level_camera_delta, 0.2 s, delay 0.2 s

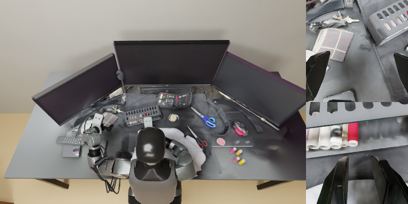R -42 1068 535, -6 58 81, 100 -1 8, 25. L -291 959 485, 29 63 72, 94 -4 -34, 82. Camera 1130, -1 83 55, 100 1 0

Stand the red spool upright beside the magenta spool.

R494512544500500500499 L500500500500500500501
